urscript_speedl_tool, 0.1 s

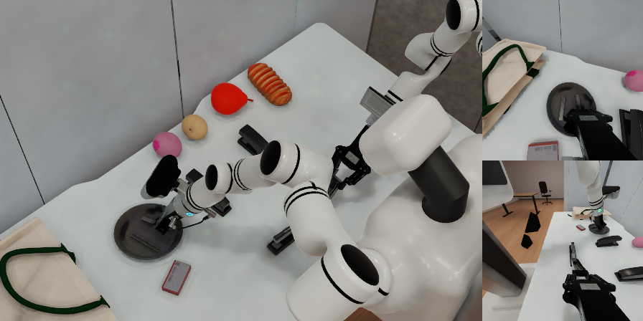R 210 1338 896, -57 65 -51, -67 0 74, 28. L -181 1398 825, -48 85 21, 42 1 91, 8. Camera 1426, 0 82 58, 100 0 0

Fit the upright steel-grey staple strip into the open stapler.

speedl(in_tool([0.000, 0.000, 0.000, 0.00, 0.00, 0.00]), a=5) # right
rq_move(157) # right
speedl(in_tool([-0.013, 0.034, -0.080, -0.32, 0.08, 0.52]), a=5) # left
rq_move(255) # left
